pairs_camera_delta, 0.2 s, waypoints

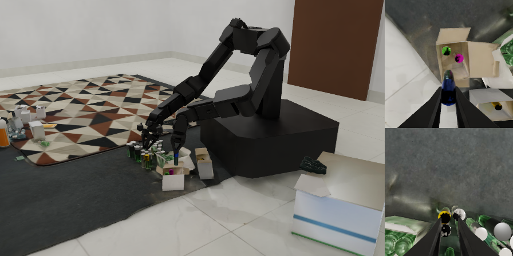R -247 102 1934, -33 94 -6, -76 -22 61, 23. L -78 105 1701, -19 92 33, 1 -34 94, 18. Camera 879, 0 -94 -34

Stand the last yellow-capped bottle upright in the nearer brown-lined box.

R: position x=+4 y=+8 z=-5 rotation rx=+0.5 ry=-0.7 rz=-0.6 grip=+1 | L: position x=+3 y=+13 z=+4 rotation rx=+0.2 ry=-0.3 rz=-0.6 grip=-12
